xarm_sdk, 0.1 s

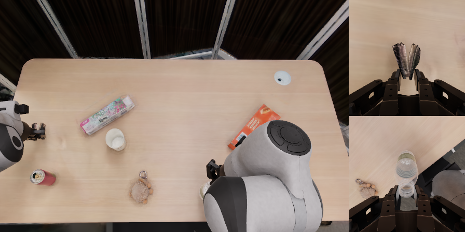R 227 -213 236, -15 16 -98, -73 -68 0, 27. L 465 405 73, 15 1 -99, 8 -100 0, 23. Camera 191 -74 890, 37 -4 -93, -7 -100 2
right.set_servo_cartesian([227.0, -212.5, 236.0, 179.7, 12.8, -46.8])
right.set_gripper_position(274)
left.set_servo_cartesian([464.5, 405.4, 73.4, 180.0, -8.8, 4.5])
left.set_gripper_position(228)

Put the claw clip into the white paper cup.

right.set_servo_cartesian([228.2, -212.7, 236.2, 180.1, 13.1, -46.9])
right.set_gripper_position(621)
left.set_servo_cartesian([464.2, 405.3, 73.5, 180.0, -8.8, 4.5])
left.set_gripper_position(42)
